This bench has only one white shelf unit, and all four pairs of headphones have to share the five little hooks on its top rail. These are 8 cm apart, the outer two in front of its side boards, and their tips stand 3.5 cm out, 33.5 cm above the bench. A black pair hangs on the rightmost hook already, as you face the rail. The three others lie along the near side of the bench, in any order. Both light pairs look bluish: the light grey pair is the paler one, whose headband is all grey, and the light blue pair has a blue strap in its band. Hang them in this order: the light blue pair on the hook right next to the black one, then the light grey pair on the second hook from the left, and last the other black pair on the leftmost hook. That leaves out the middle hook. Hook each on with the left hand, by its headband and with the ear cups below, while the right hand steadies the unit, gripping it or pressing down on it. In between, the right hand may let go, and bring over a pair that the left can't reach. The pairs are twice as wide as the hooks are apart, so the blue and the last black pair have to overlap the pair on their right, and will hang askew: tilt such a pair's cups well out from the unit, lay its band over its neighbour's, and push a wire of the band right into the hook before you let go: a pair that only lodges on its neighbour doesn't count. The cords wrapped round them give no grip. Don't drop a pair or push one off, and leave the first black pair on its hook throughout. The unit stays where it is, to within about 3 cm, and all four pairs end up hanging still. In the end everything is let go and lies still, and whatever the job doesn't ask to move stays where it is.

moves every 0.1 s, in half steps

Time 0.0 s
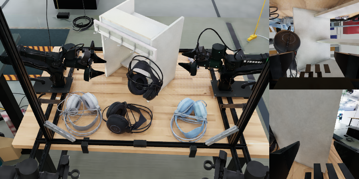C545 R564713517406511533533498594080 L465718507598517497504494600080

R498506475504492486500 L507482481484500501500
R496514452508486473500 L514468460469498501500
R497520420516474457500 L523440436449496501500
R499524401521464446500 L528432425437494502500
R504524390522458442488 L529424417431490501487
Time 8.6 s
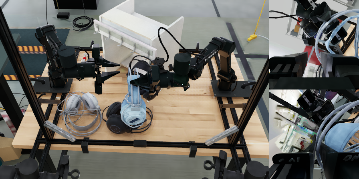C545 R499662419400502493498588548007 L489658435599505512500594465023

R501496503
hold
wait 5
L515500500505504504500
L530500501507508508500
L541502501506508507500
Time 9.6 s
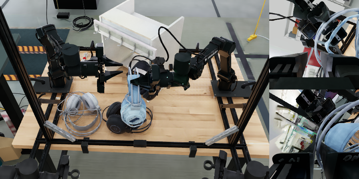C545 R499661419400501493498588548007 L493658435599508509496595468023

L544504500503506503500
L543504502
L543502502
L535502501500500500495
L528502502500500500495
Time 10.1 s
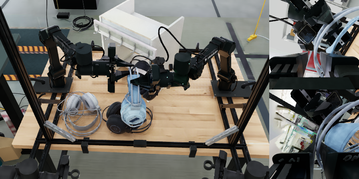C545 R499661419400501493498588548007 L503659436599509507494595469020

L524504500500500500491
L526500501500500500493
L515500500500500500493
L504500500
hold
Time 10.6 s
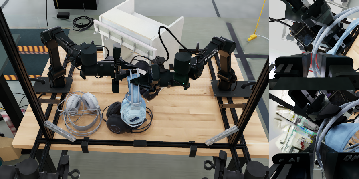C545 R499661419400501493498588548007 L507660436599509507494595469010

hold
hold
hold
L499502502500500500491
L500500500500500500491
L500500500500500500493
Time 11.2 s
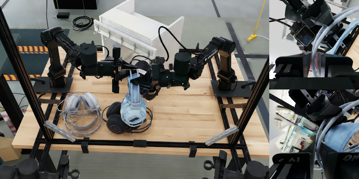C545 R499661419400501493498588548007 L507660436599509507494595470008

L500498500500500500493
L500500500500500500493
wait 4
R498504499500500500514 L500498500
R498508499501500498507 L499498502
R513506500501500498513
R528506502501500498507
R543506502500500500508
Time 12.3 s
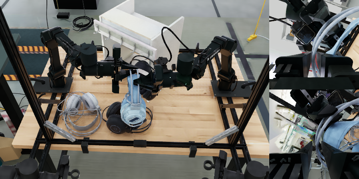C545 R503662419400502493498588548021 L507660436599509507493595470008

R551502504
R558506518510506493500
R564508529519510487500
R554512560536520475500 L493506510512504512493
R540518580546528466500 L487514518526510525493
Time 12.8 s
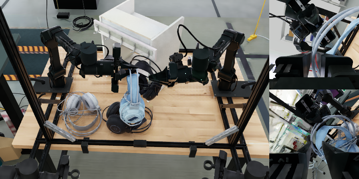C545 R517662427401513503512578561024 L506661437599514506488596475008

R535516595552534462508 L486514526536514532493
R535516595552534464508 L485520528543518535493
R541514594553532465510 L482522534545516536493
R546516596557530467506 L478524534547516537493
R543514599559528468507 L472526538548514535493
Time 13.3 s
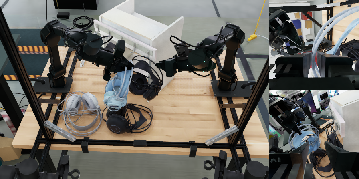C545 R527665452414530541549533581036 L501665445591542503458590514008

R537512603558528469505 L465530537550512534493
R519512588547524473500 L469530539549514531493
R505508571535518481500 L475526539548518531493
R499506535518510489500 L490522537542522528493
R499502511506504496500 L499518530534524527493
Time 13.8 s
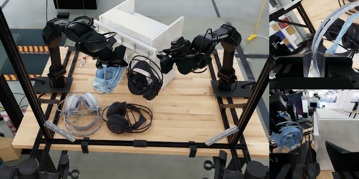C545 R530667469427527562564499576040 L495671454578561511443563552008

L501510516519516515493
L500504504506506505493
hold
hold
hold
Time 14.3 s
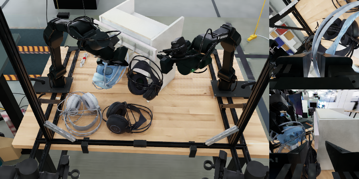C545 R530666469427527562565500576040 L496672455576564510443558558008

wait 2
R493504510
R484504521
R478506525
R477506520502500501500
R476508518502500501494
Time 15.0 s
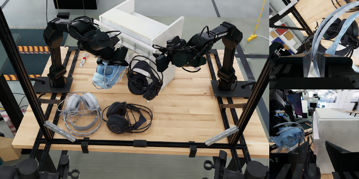C545 R526668473427526563565499576039 L496672456576564510443558558008

R476508520499500502494
R485504513500500500482 L499506502511504496493
R496502505500498500485 L495510502523508493493
R500498500500498500471 L505510513519506493493
R500500500497500501479 L516502523508504497493
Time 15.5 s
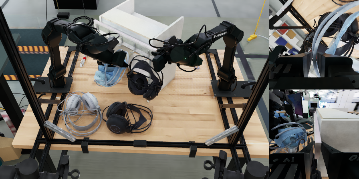C545 R523669475426526562564499577015 L496674457578560514447553566008

R500498500499500502486 L521502527
R499498502500500500486 L520500524
R500500500500500500486 L519506522
L516506518
L513512515500500496493
